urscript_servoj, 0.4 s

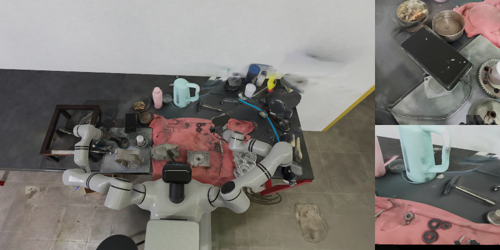R joints 56 45 -147 -114 -124 -39 242, 448 -197 139, 61 22 -77, 34 -94 0, 19. L joints -18 -70 78 79 105 92 -139, 368 388 82, 29 -23 -93, -65 -76 -1, 5. Camera -149 -36 1264, 47 0 -88, 3 -100 2
servoj([0.9701, 0.7813, -2.5742, -1.9947, -2.1721, -0.6751, 4.2227]) # right
rq_move(178) # right
servoj([-0.3167, -1.2162, 1.3571, 1.3782, 1.8314, 1.6082, -2.4269]) # left
rq_move(235) # left

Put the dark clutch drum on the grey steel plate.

rq_move(181) # right
servoj([-0.2561, -1.3059, 1.3955, 1.3562, 1.8897, 1.5180, -2.3662]) # left
rq_move(255) # left
